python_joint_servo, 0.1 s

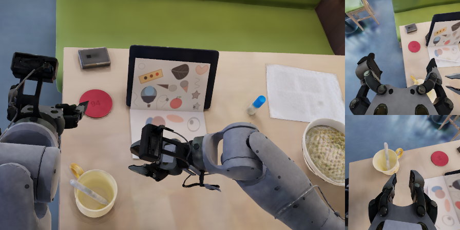R joints -67 -68 50 -102 -59 -34 47, 357 70 128, 18 80 -57, 97 -22 0, 34. L joints 88 -85 -92 -126 79 -6 -63, 462 238 222, 81 -12 -58, -14 -99 0, 121. Camera 101 190 840, 44 -27 -85, -15 -96 23
right.servo_j([-1.168, -1.193, 0.865, -1.776, -1.024, -0.588, 0.815])
right.gripper.move(0.034)
left.servo_j([1.544, -1.475, -1.608, -2.192, 1.377, -0.099, -1.101])
left.gripper.move(0.121)

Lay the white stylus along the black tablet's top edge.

right.servo_j([-1.069, -1.222, 0.851, -1.727, -0.972, -0.560, 1.005])
right.gripper.move(0.030)
